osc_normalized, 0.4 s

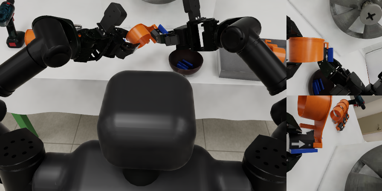R 598 -43 124, 56 72 -41, 73 -67 -17, 38. L 537 63 149, 73 -55 -39, -68 -64 -36, 47. Camera -216 -22 685, 68 5 -74, 5 -100 -2

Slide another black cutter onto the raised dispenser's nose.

[0.041, 0.037, 0.026, 0.016, -0.014, 0.002, 1.00, -0.001, -0.003, 0.004, -0.004, -0.002, -0.004, 1.00]
